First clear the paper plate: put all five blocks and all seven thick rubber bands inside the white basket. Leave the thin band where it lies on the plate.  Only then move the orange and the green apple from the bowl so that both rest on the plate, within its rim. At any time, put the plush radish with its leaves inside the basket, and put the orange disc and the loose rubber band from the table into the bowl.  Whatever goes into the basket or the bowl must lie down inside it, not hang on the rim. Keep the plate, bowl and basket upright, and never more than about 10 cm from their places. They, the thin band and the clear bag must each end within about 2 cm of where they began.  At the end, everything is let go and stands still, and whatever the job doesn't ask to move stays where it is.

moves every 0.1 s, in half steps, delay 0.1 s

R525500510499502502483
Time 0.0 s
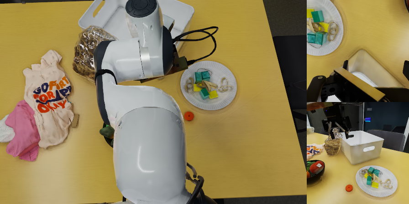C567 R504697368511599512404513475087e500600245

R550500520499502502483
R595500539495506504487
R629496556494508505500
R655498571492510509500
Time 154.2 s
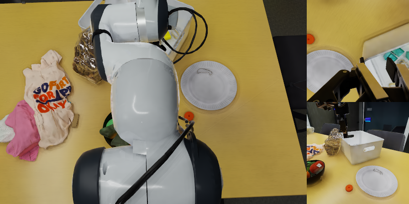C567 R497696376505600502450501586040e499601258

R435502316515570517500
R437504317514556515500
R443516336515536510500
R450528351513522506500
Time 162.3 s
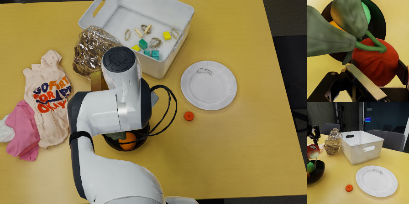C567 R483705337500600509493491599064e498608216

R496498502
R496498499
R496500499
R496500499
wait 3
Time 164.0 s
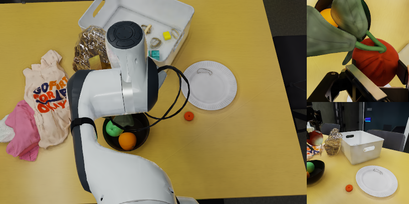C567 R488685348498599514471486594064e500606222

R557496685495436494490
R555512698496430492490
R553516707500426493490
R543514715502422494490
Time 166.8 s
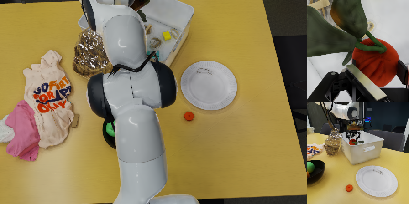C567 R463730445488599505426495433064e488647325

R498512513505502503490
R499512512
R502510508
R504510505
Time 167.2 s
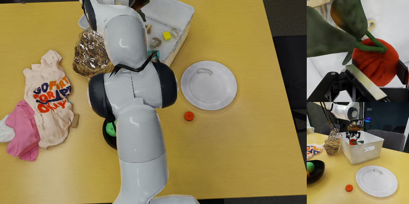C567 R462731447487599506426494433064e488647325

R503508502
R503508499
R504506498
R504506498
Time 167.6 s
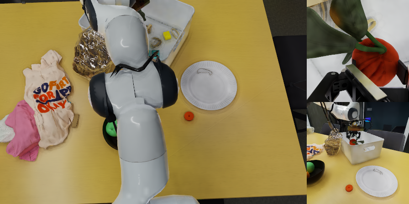C567 R462731447486599507426495433064e489647325

R504504498
R505504496
R505504496
R504502498
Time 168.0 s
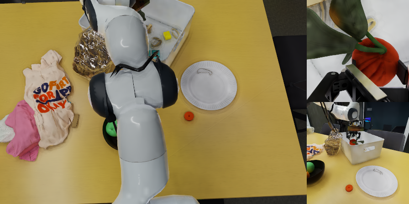C567 R462732447486599507426495433064e489647325

R504502498
hold
hold
hold
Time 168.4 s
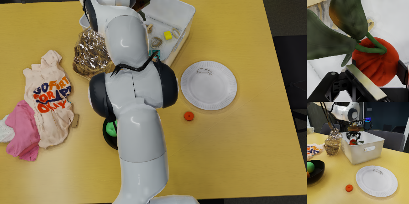C567 R462732447487599507426495433064e489647325

hold
hold
hold
R497496501
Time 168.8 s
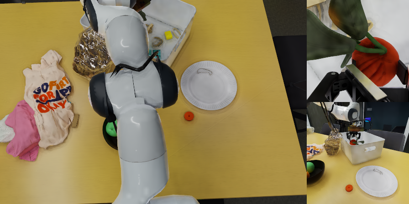C567 R463732447487599507426495433064e489647325

R497496501
R497496501
R497496501499500502523
R497496501499500502523
R497496501499500502523
R494494501499498502516
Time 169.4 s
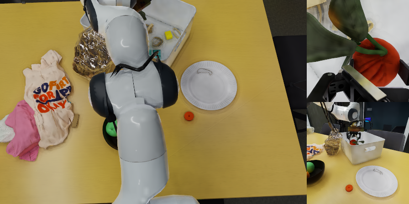C567 R464733447488599507425495434080e489647325

R490492500501498503508
R490492500
R490492500
R491494499
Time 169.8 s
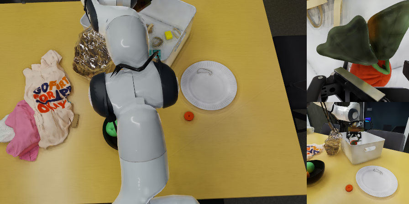C567 R463733447487599507425495433087e489647325

R492496497
R495498497
hold
hold
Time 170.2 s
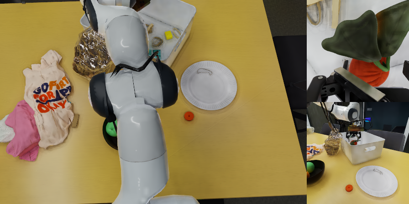C567 R462732447487599507426495433087e489647325

R501470498
R501440498
R502390497
R502352494
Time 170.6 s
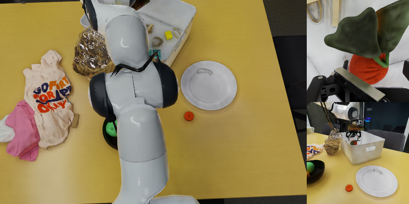C567 R462727448486599508426495433087e489646325

R504322491
R505312489
R508316471497506498500
R509328455495510497500
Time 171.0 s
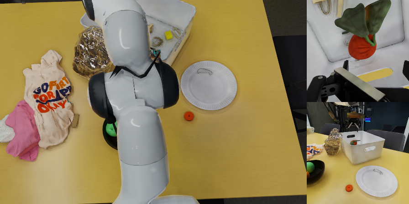C567 R462699446486599507427494431087e489642322

R512366426495514494500
R513416429495512494500
R520436394493516493500
R525466352488518489500
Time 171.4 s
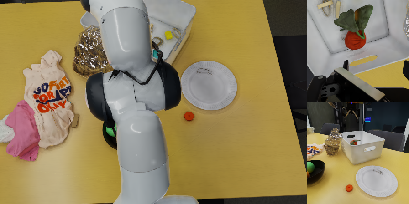C567 R462681439486599507425494434087e490633316

R531482315487522486500
R535496291489524485500
R540520267487526484500
R546558247480528484500
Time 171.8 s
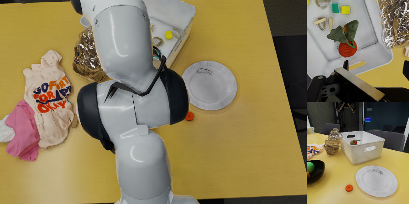C567 R463667421489599507420495440087e492616298

R550592238476530481500
R555608239474530482500
R552598249478530482500
R548570266487528484500
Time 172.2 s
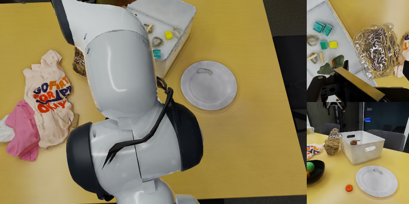C567 R468676384496600492412493452087e495603271

R542536281496526485500
R540524287500524486500
R538526290500524486500
R539548293500522486500
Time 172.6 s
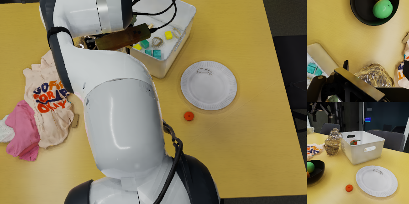C567 R472679355499599488408495461087e498601247

R540566299499520487500
R538600319501516488500
R534626339503512492500
R527646380506510495500
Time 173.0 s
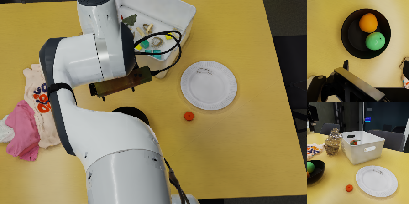C567 R476688333503599484406497466087e500603229

R519654416509508497500
R511640449508506498500
R505620472508506498500
R499578487507506500500
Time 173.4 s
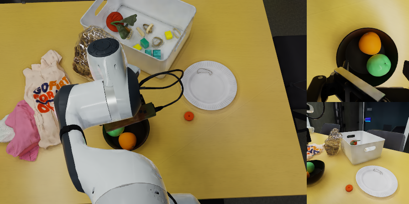C567 R478709322504599485406499466087e502606221

R498544496507506500500
R494520501504506501500
R495510504504506501500
R495508504504506501500
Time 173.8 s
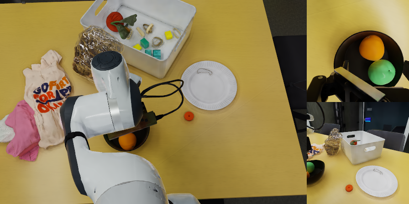C567 R479713321504599486406499467087e502606221

R495508504506506499500
R496508502
R498508499
R499504497
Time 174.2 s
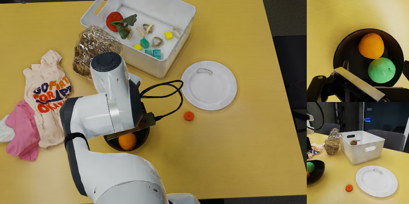C567 R478714322504599488405500469087e502606221

hold
hold
hold
hold
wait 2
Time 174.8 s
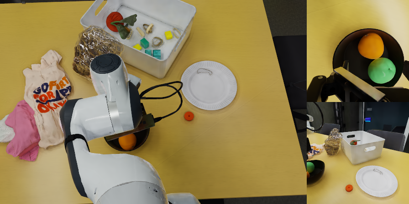C567 R478714322504599488405500469087e503606220

hold
hold
hold
hold
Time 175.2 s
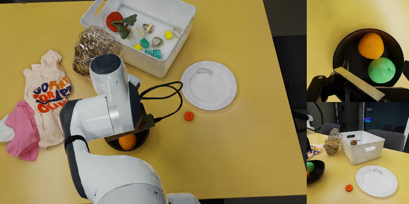C567 R478714322504599488405500469087e502606220

hold
R501526496499516497491
R498552489501532496491
R496584485502542494494
R494606484501546496500
R496604488499534497500
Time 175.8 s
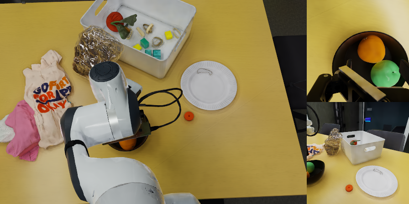C567 R477722319505599490401504485078e501606222

R500594493497522501500
R501574498497512501500
R501560503498508503500
R499544504498506503500
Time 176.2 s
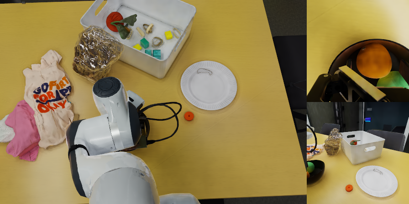C567 R477734318506599490400505492078e499604227

R498536506498504503500
R498524506
R498516506
R498510506
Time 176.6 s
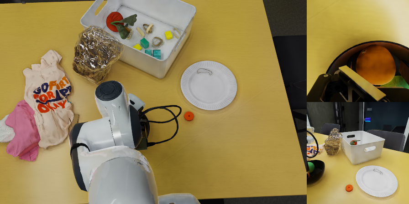C567 R477738318505599489400504493078e498602231

R499508504
R499506504
R499504504
R499500504
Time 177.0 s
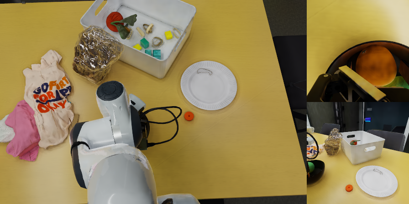C567 R477739318504599489400504495078e498602233

R499498504
R498496503
R498496503
hold
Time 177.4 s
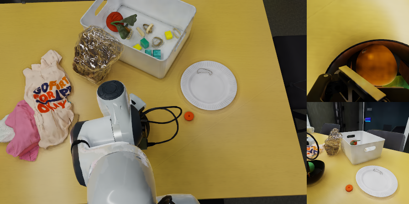C567 R477739318504599489400503495078e497602233

hold
hold
hold
hold
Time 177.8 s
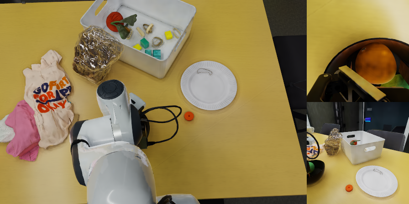C567 R477739319504599489400503494078e497602234

hold
R502500497498500499460
R502500497498500499460
R502500497498500499460
R501500498498500499460
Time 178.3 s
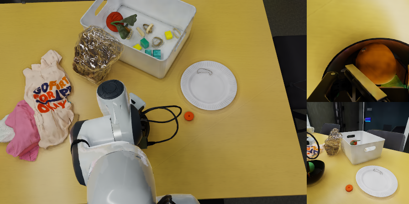C567 R477738319504599489400503494061e497602234

R501500496498500499460
R501502496498500499460
R501502496498500499460
R502502497
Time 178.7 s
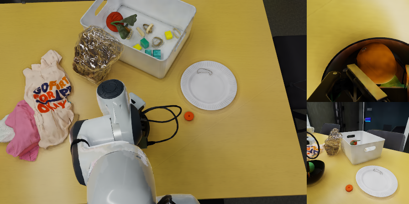C567 R477738318504599488400503494060e497602233

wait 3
R501480503
R500458507
R500426510
R501398513
R504392512507500500490
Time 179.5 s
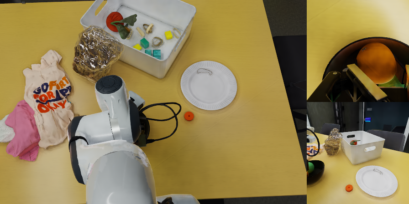C567 R476733318505599484400504494060e498603231

R505396511509500501490
R507426507509500501490
R508454506507500500490
R509476504507500500490
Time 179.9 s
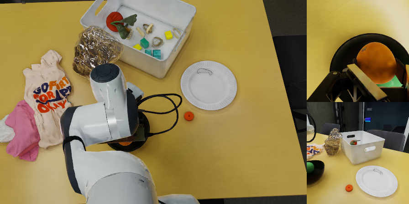C567 R476722319504599486400503495060e499605223

R507486505
R507490505
R507490505
R507490505
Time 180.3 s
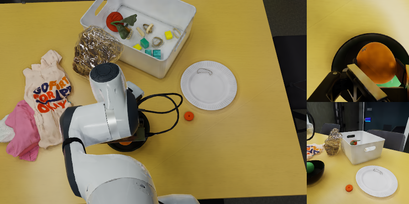C567 R477721319504599487400504495060e499606221

R503492502
hold
hold
R498504496
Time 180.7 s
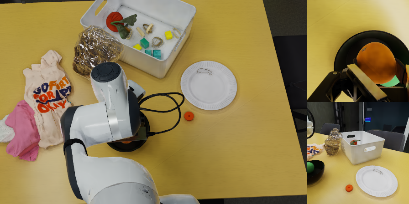C567 R477719320504599489400504495060e500606220

R498504496
R497504498
R496502499
hold
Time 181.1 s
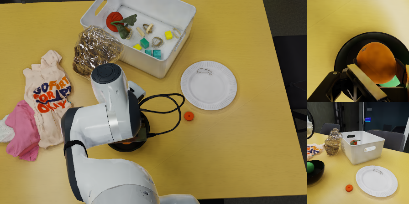C567 R477720319504599488400504495060e500606219

hold
hold
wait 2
R520488514
R538474526
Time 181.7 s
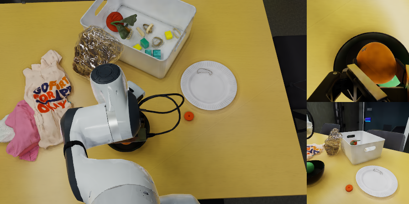C567 R477720319504599488400504494060e500606220

R580468550
R614468571
R642476586
R655486595
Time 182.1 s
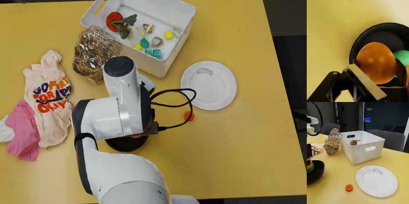C567 R490716327504600491400504495060e500605223

R658496602493498500490
R658502609493498500490
R658508617
R660510620497500501490
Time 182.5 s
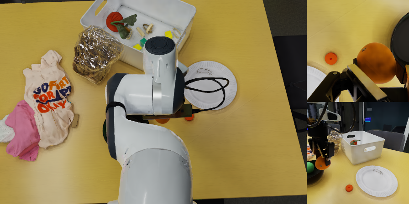C567 R513714338504599490400503496060e500602235

R661512622500506500490
R663512623504510501490
R666512622507514500490
R666514622509518501490
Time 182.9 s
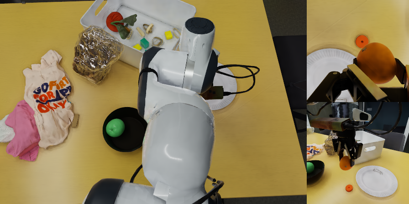C567 R537714353503600492400503501060e503600253

R658538619508520503490
R650560616509520504490
R622594601509518504490
R596618586508516503490
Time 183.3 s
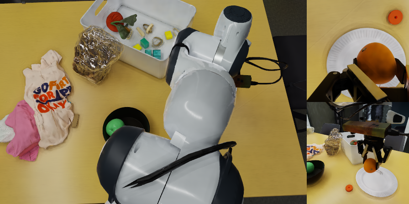C567 R560720367501600497401502514060e508603272

R563618563506512502490
R542606548506508502490
R524582536506506502490
R517562529506504502490
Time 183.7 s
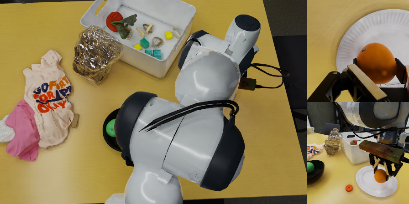C567 R565734371501600497402502519060e511608284

R513544524506502502490
R510534521506500502490
R509522518506500502490
R507516517505500503490
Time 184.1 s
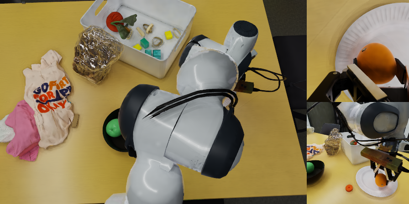C567 R566739372501600497402502520060e512610288

R506512516505500503490
R506510516505500503490
R506510516505498503490
R506510516
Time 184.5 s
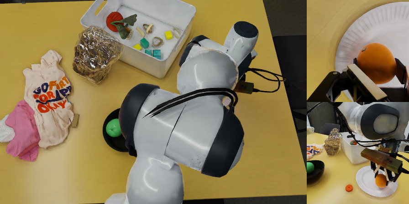C567 R566739372501600498402501520060e512610289

R507510515
R505508511
R503506507
R499502504
